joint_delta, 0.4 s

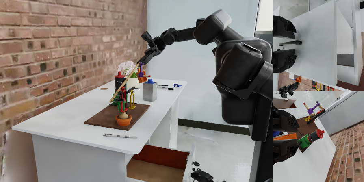R joints 37 -116 -27 -75 -95 19 74, 509 -334 217, 22 87 -45, 83 -41 -38, 18. L joints 60 7 5 -101 73 21 -53, 109 139 -179, 86 -49 -13, 12 -6 99, 29. Camera 55 958 423, 34 -90 -27, -94 -35 0

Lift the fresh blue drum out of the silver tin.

R266557664334432663375501 L501500501501500500502501
